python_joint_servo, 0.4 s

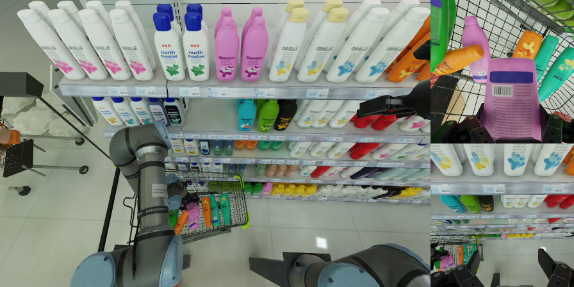R joints -73 -53 -113 -78 81 15, 371 -373 411, 47 -2 -88, 0 -100 2, 88. L joints -75 -181 -110 -2 76 -12, 319 182 -482, -30 -33 -89, 50 -85 15, 76. Camera 68 2 755, 52 4 -85, 4 -100 -2
right.servo_j([-1.269, -0.930, -1.967, -1.355, 1.412, 0.259])
right.gripper.move(0.088)
left.servo_j([-1.313, -3.151, -1.924, -0.033, 1.324, -0.202])
left.gripper.move(0.076)

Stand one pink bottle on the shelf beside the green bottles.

left.servo_j([-0.975, -2.801, -2.124, -0.555, 1.318, -0.145])
left.gripper.move(0.036)
